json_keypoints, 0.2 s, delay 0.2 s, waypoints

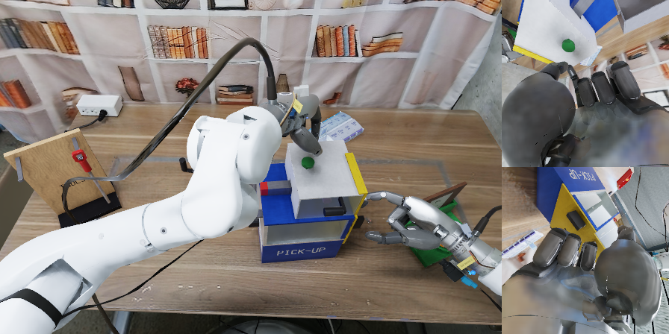R 426 -170 216, 0 93 -36, -100 0 1, 57, tips -64 -122 239, -60 -192 240, -21 -135 138, -1 -137 134, 13 -143 127. L 515 -57 341, 2 -35 -94, 100 9 -2, 0, tips -55 162 209, -56 169 211, -33 154 123, -15 157 118, 1 164 112. Camera 107 65 789, 63 0 -78, 0 -100 0
{"right": {"points": [426.4, -281.5, 260.2, 464.6, -169.7, 216.2, 387.3, -169.8, 216.7], "thumb": [-63.7, -122.4, 239.3], "index": [-59.8, -191.7, 239.8], "middle": [-20.8, -135.1, 138.1], "ring": [-0.6, -136.7, 133.6], "little": [13.3, -142.7, 127.1]}, "left": {"points": [512.6, -15.7, 453.9, 524.6, -56.4, 341.3, 504.7, -58.3, 341.6], "thumb": [-54.7, 161.8, 209.4], "index": [-56.0, 168.7, 210.7], "middle": [-32.7, 154.1, 123.5], "ring": [-14.6, 157.1, 117.6], "little": [1.0, 164.0, 112.5]}}

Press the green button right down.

{"right": {"points": [442.0, -346.5, 260.0, 481.1, -234.5, 216.1, 401.3, -234.9, 216.7], "thumb": [-63.6, -122.6, 239.3], "index": [-59.5, -191.2, 239.8]}, "left": {"points": [511.1, -15.1, 454.1, 523.9, -56.1, 341.6, 504.0, -58.1, 341.8], "thumb": [-54.8, 161.7, 209.5], "index": [-55.9, 168.5, 210.6]}}
